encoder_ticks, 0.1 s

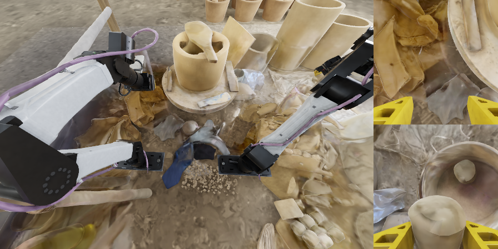R joints -46 137 128 -56 -7 23, 406 -618 299, 39 -22 -90, -87 -41 -27, 41. L joints -5 65 51 -42 -5 -7, 293 212 350, 57 3 -82, 6 -100 1, 50. Camera -97 -8 737, 46 5 -89, 5 -100 -3
1523,3601,3506,1409,1969,2309,41,1988,2784,2630,1567,1997,1966,50

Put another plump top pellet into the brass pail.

1510,3717,3591,1428,1889,2442,40,1988,2784,2630,1567,1997,1966,50
